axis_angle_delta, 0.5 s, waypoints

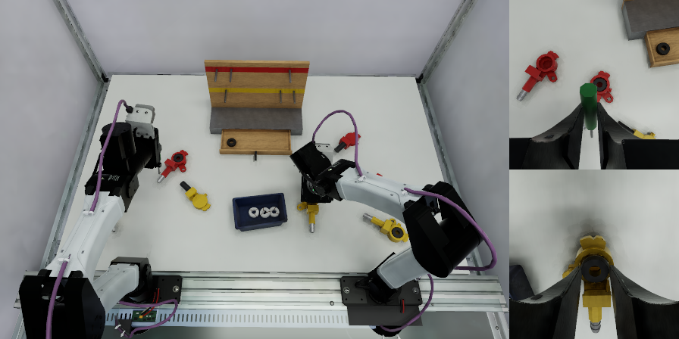R 254 -147 40, 46 -3 -89, -5 -100 0, 30. L 330 279 175, 88 -13 -47, -15 -99 -1, 15. Camera -174 16 938, 50 0 -87, 1 -100 0

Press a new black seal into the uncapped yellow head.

right position: 0.0 0.1 -0.4; rotation: -0.54 0.83 -0.15 0.2; gripper: 0.0
left position: 0.0 0.0 0.0; gripper: 0.0
